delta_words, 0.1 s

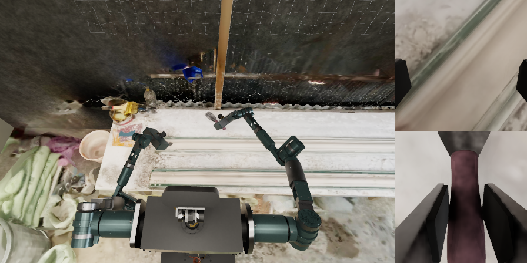R 125 1267 801, -30 89 35, 77 1 63, 25. L -225 1250 671, 43 82 38, 65 1 -76, 80. Camera 1325, -2 86 50, 100 2 0

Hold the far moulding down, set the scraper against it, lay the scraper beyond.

R right 4 down 1 away 4 tipaway 0 close 25 L right 0 close 1
